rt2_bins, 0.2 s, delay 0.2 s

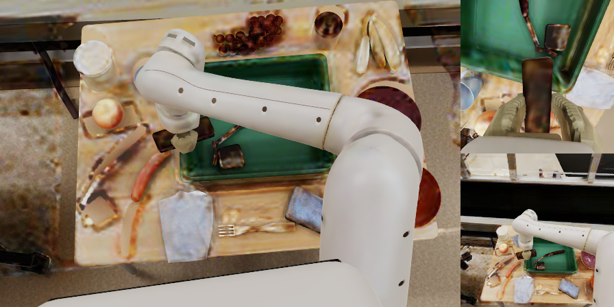R 550 28 134, 0 0 -100, -98 -20 0, 40. Camera 134 -12 1250, 31 -4 -95, -13 -99 0

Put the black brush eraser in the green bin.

0 135 121 128 127 128 126 255
